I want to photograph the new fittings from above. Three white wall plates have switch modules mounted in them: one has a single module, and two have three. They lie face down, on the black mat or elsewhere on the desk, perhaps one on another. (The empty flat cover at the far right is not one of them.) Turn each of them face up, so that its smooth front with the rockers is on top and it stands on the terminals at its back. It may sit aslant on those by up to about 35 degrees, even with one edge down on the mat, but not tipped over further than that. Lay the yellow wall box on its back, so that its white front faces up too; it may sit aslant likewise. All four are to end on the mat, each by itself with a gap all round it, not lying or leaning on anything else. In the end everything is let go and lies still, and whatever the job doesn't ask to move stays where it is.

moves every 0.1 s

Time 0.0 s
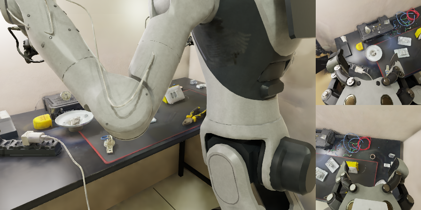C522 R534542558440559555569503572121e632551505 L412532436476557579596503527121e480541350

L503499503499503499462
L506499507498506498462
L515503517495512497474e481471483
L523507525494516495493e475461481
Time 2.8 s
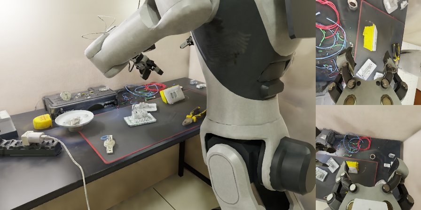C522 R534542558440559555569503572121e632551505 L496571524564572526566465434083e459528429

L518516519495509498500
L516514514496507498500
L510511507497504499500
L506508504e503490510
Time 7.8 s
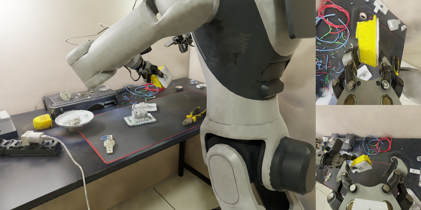C522 R511541542427556540561527574117e620552510 L496571521557557560582464456055e451532405

R467507478495498505500 L472487487511479493490
R466508478495498505500 L471490486511479494490
R466509477494497505500 L471493486511479494490
R466509478494497505500 L471496486511479494490
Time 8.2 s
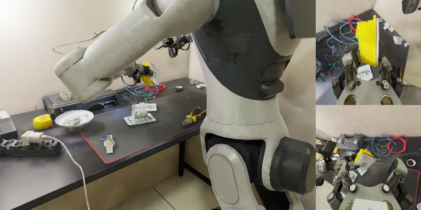C522 R498544533422553534557537574117e611556506 L482568516538541583590462478055e452534385

R466510479494498505500 L474497487510480494490
R466511479494498505500 L476498487510480493490
R470512481494497505500e476513475 L482498490510481494490e517511475
R473511484494497505500e479512474 L487500492508483495490e518513482
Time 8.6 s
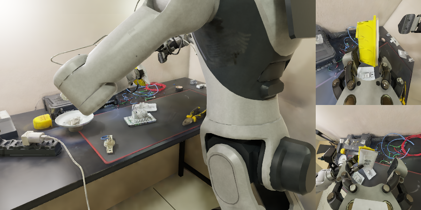C522 R486548527418549528552545573117e603560500 L473568512516528595591458497055e456536374

R479510490494499504500 L493497496507488495490
R483509493496499502500 L496496497506491496490
R489507496 L496495499504493498490
R493505497 L499496500503496498490
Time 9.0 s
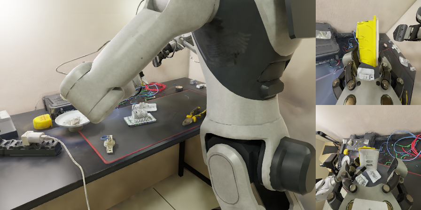C522 R479551524416548524549551571117e598562494 L470568510503521598588454508055e461539371

R496502499 L499494501503498499490
L500496501
L499495501
L499495501
L499496501
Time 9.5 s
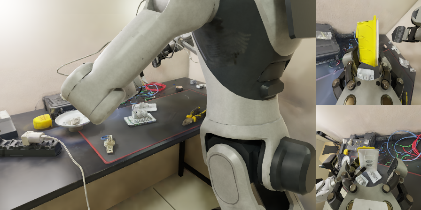C522 R478552524416548524549551571117e597562494 L470568510502519598588453508055e461540370

L500497501
L500498501
L500498501
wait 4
R495504500499500501500
R489508501
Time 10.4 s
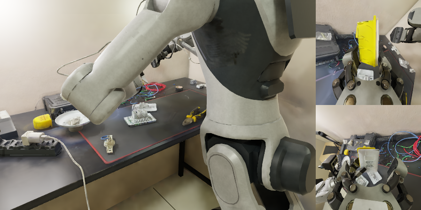C522 R477552524415547524548551571117e597562494 L470567510501519598588453508055e461540370

R484513501497501500500
R483513500
R485511499
R489509500
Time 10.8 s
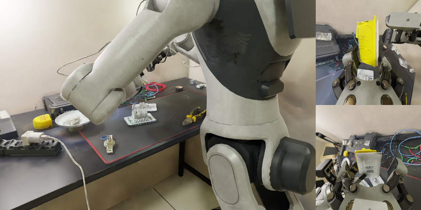C522 R471557524415547524549553569117e593562492 L470567510501519598588453508055e461540370

R491507500
R492506500
R494505500
R495504500
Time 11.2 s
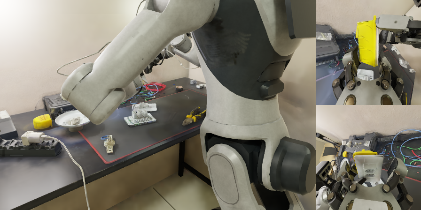C522 R468559524415548524549553569117e591562491 L470567510501519598588453508055e461540370

R495503500
R495504500
R495504500
R497503500
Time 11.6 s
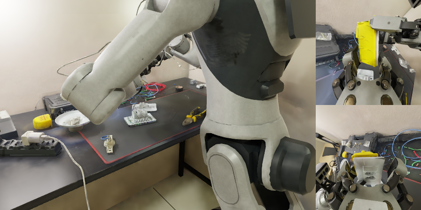C522 R466561525415548524549553569117e589562491 L470567510501519598588453508055e461540370

hold
hold
hold
hold
R500500500499500500460
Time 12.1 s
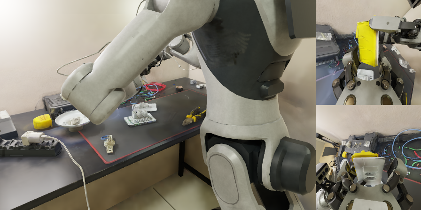C522 R466561524415548523549553569111e589562491 L470567510501519598588453508055e461540370

R500500500499500500460
R501500501500500500465
R501500501500500500480
R501500501500500500480
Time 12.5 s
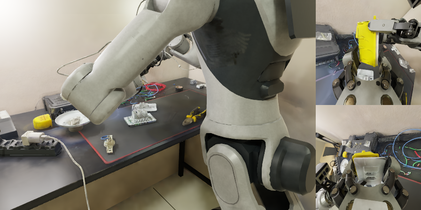C522 R466561524415548523549553569090e589562491 L470567510501519598588453508055e461540370

R501500501500500500480
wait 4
L500500500500500500528
L500500500500500500528
L500501499500500500523
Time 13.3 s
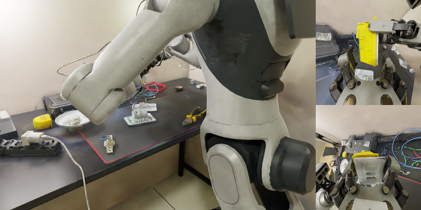C522 R466561525415548523549553569090e589562491 L470567511502518598588453507079e461540370

R499499498 L500501499500500500506
R499499498
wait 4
R500502508 L499498492
R500504517 L499497484
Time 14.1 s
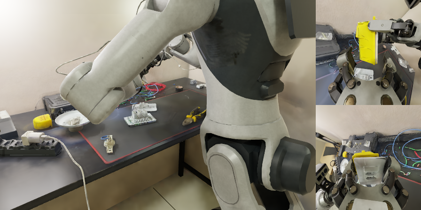C522 R466561526415547523548554569090e589561492 L470567508501518598588453507082e460538369

R504505521504495496490 L500497479497505503500
R507505519508490492490 L502497477494509507500
R512505517511487490490 L501497480492513511500
R515506512512484489490 L504499483491516512500
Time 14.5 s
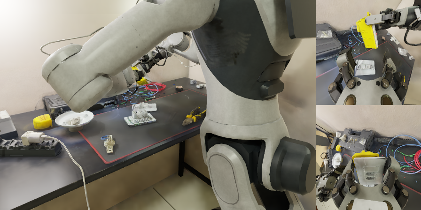C522 R468563530417553516542543580090e591558500 L471566500512526596592461499082e456529363

R520507509513483488490 L501499484491516513500
R523507508513484488490 L502500484491516513500
R526507505513484489490 L503501484491516514500
R527506503513483489490 L505501483491516514500
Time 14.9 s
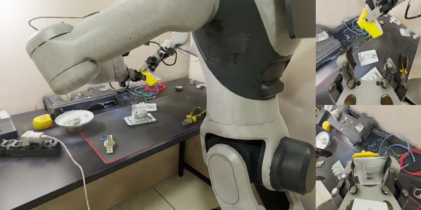C522 R477566532424565506525521595090e596553510 L473567493528543586595478480082e451520362

R529509501512483488490 L506502483491516513500
R530509501512484488490 L506503483490517513500
R531510499513484489490 L507503483490517513500
R531511498513483489490 L506502484492516513500
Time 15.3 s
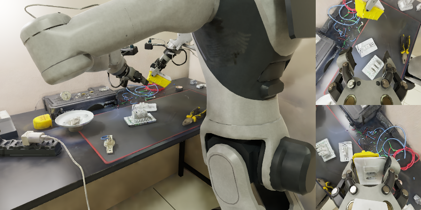C522 R490571530437578500498499600090e603547517 L477569484539563567589492456082e448515364

R531513497512483488490e519480520 L507504484492516513500e498503508
R529513498512483488490e518477521 L507505484491516513500e498507511
R529515500514483488490 L509504487491517512500
R527516499513483489490 L508504488491517512500
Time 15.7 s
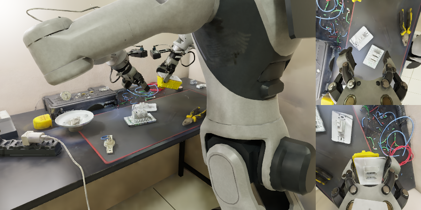C522 R502577528451587500471484594090e608540523 L479572476539579547576500435082e447517369

R524517497512483489490 L508505489492516512500
R521518499512484488490e504480514 L508506489492517512500
R516518499511485489490e500479515 L508508490491517512500
R513516502510487491490 L507508492491517512500
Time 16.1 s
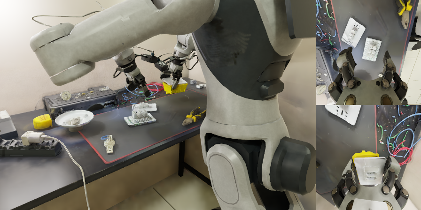C522 R510585526465593505447476581090e609535527 L482575471532591526557503418082e445520378

R508519502506492495490 L506507494492515510500
R505523501503497497490 L504507496493513509500
R504521500e501494504 L503507498495510508500e493491522
R502516500e500492505 L503507499496508506500e493487518
